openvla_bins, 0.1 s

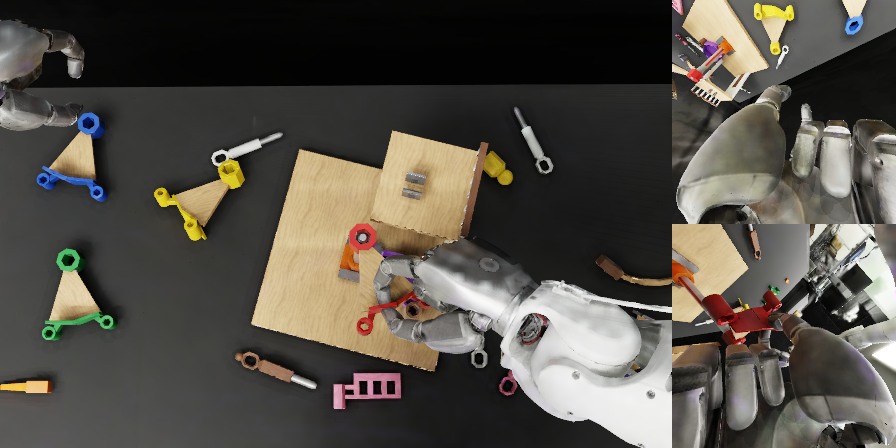R 49 89 807, -68 32 66, 17 94 -29, 2, tips -42 -89 189, -40 -96 189, -26 -77 96, -8 -80 90, 10 -86 79. L -291 -148 826, 26 17 95, -10 -98 20, 30, tips -48 76 194, -46 114 194, -25 79 99, -6 81 93, 14 87 84. Camera 1030, 0 -20 -98

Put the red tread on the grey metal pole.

128 129 131 128 128 128 0 128 128 128 128 128 128 128 128 128 128 128 128 128 128 128 128 128 128 128 128 128 84 128 128 128 128 128 128 128 128 128 128 128 128 128 128 128
